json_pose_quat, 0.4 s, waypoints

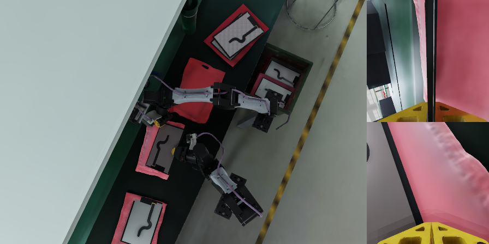R 462 62 24, -5 67 -74, 91 -27 -31, 0. L 336 149 71, 87 16 -47, -47 -5 -88, 3. Camera 291 136 1486, 4 -9 -99, -91 -42 0
{"right": {"position": [0.462, 0.062, 0.024], "rotation": [0.314, -0.778, -0.516, -0.176], "gripper": 0.000}, "left": {"position": [0.336, 0.149, 0.071], "rotation": [0.400, -0.649, 0.562, -0.322], "gripper": 0.003}}

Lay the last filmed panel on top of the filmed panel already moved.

{"right": {"position": [0.424, -0.062, 0.166], "rotation": [0.455, -0.810, -0.221, -0.297], "gripper": 0.044}, "left": {"position": [0.328, 0.152, 0.151], "rotation": [0.336, -0.705, 0.460, -0.421], "gripper": 0.000}}
